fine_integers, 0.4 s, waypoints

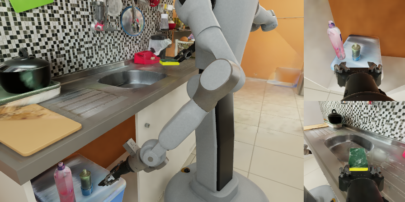R 354 -105 71, 40 73 -55, 89 -46 4, 67. L 126 583 -322, 68 36 -64, 44 -90 -4, 87. Camera -511 885 304, 69 -62 -37, -67 -74 0
35387,-10474,7129,-20544,-12808,-11382,6679,12575,58317,-32196,-25889,-5705,-12008,8714

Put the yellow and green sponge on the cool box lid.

34418,-6835,7428,-20414,-12830,-11392,2550,9133,56831,-28010,-26488,-3508,-12228,9333
